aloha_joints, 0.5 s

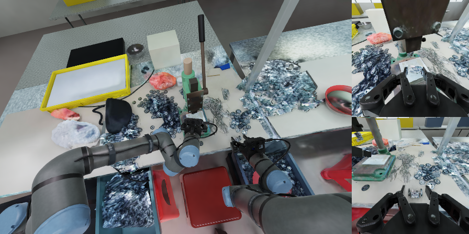R joints -72 -128 -134 47 95 -5, 593 -394 51, 74 35 -57, 42 -91 0, 62. L joints -137 -147 -69 -14 131 -38, 628 -147 97, 82 7 -57, 9 -100 0, 46. Camera 265 -210 822, 44 21 -87, 24 -96 -12
[-2.396, -2.560, -1.197, -0.242, 2.279, -0.656, 0.52, -1.251, -2.233, -2.341, 0.817, 1.666, -0.079, 0.71]

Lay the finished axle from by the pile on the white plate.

[-2.385, -2.574, -1.199, -0.216, 2.269, -0.647, 0.06, -1.251, -2.233, -2.341, 0.817, 1.666, -0.079, 0.71]
